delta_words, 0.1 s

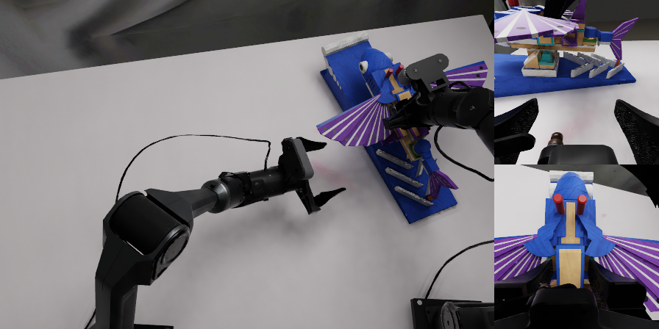R 248 685 427, -22 79 57, 93 0 36, 46. L 96 763 333, 88 34 32, 30 11 -95, 99. Camera 843, -9 91 41, 99 10 0

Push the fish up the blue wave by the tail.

R down 9 near 7 tipnear 2 open 1 L right 0 tipaway 0 open 1
